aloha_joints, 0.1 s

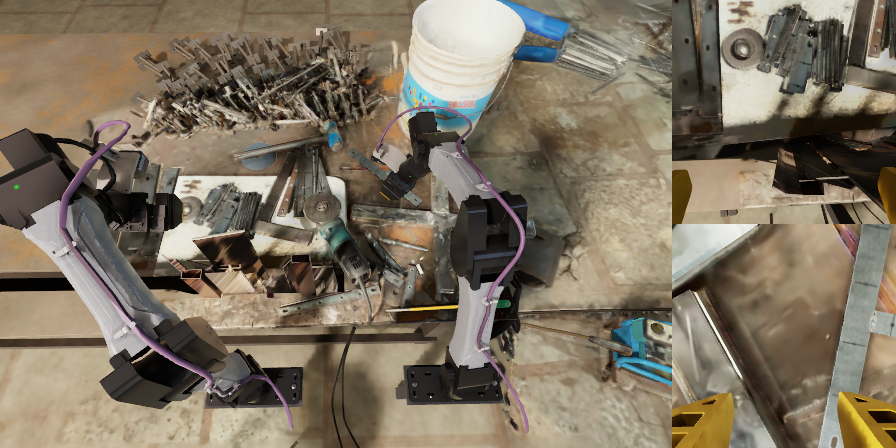R joints 6 125 105 -52 -17 -47, 487 -118 71, 27 32 -91, 82 -57 4, 50. L joints 40 89 108 -87 19 37, 276 381 289, 48 -2 -88, -3 -100 0, 93. Camera -41 41 810, 48 -1 -88, -1 -100 0
[0.690, 1.557, 1.892, -1.517, 0.323, 0.654, 1.00, 0.109, 2.184, 1.832, -0.900, -0.298, -0.815, 0.53]

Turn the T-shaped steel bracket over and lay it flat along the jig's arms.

[0.690, 1.557, 1.892, -1.517, 0.323, 0.654, 1.00, 0.124, 2.268, 1.962, -0.827, -0.302, -0.673, 0.54]
